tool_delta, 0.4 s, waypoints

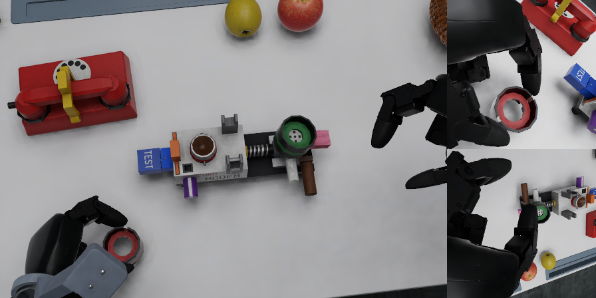R 185 558 188, -56 72 -42, -50 12 86, 45, tips 3 55 130, 1 109 124, -41 42 60. L -133 728 129, 70 70 13, 17 1 -99, 49, tips 3 -55 120, -1 -118 127, -40 -49 61. Camera 776, 0 94 34, 100 0 0

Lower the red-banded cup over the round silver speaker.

R500500500500500500505t500500500i500500500m500500500 L635417505515500485485m500500500
